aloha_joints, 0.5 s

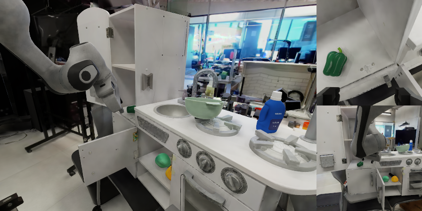R joints 57 55 -37 -101 30 168 96, 679 241 256, 48 -12 -87, -59 -77 -22, 64. Camera 245 -278 484, 77 55 -32, 59 -81 3
[0.989, 0.958, -0.640, -1.766, 0.517, 2.934, 1.675, 0.83]

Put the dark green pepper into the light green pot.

[0.896, 1.196, -0.703, -1.281, 0.462, 2.656, 1.805, 0.85]
